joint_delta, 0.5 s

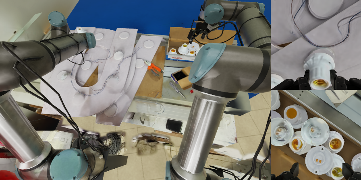R joints 84 -41 52 -101 -90 -39, 817 -237 98, 0 0 -100, -54 84 0, 88. L joints 99 -59 93 -146 -69 -45, 684 620 116, 29 41 -87, -84 54 -3, 45. Camera 78 -7 752, 44 15 -89, 17 -98 -8

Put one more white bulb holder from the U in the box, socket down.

R500500500500500500499 L447481564355400284460
